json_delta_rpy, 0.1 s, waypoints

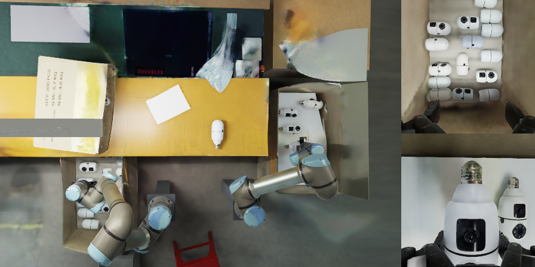R 332 -659 312, 0 -1 -100, 100 0 0, 69. L 143 675 512, 0 0 -100, 0 100 0, 87. Camera 520 190 2660, -4 -8 -100, 0 -100 8

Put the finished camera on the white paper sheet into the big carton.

{"right": {"position": {"x": -10.0, "y": -13.1, "z": -119.3}, "rotation": {"roll": 0.1, "pitch": -0.1, "yaw": 3.6}, "grip": 0.33}, "left": {"position": {"x": -0.1, "y": -0.1, "z": 0.1}, "rotation": {"roll": 0.0, "pitch": 0.0, "yaw": 0.1}}}
